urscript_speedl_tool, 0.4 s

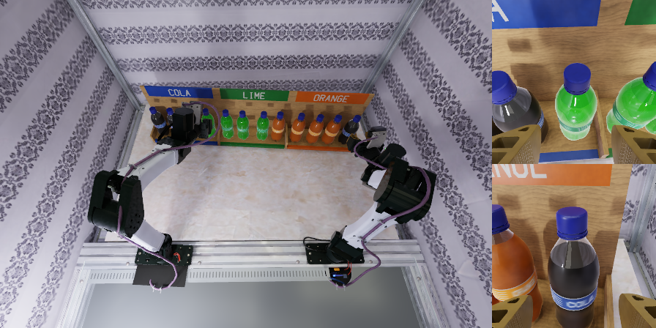R 450 714 534, -13 14 98, 99 1 13, 58. L -188 665 576, 14 47 87, 99 -2 -14, 48. Camera 848, -1 87 49, 100 1 0

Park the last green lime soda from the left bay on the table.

speedl(in_tool([0.000, 0.000, 0.000, 0.00, 0.00, 0.00]), a=5) # right
rq_move(98) # right
speedl(in_tool([0.000, -0.001, 0.015, 0.01, 0.00, 0.00]), a=5) # left
rq_move(127) # left
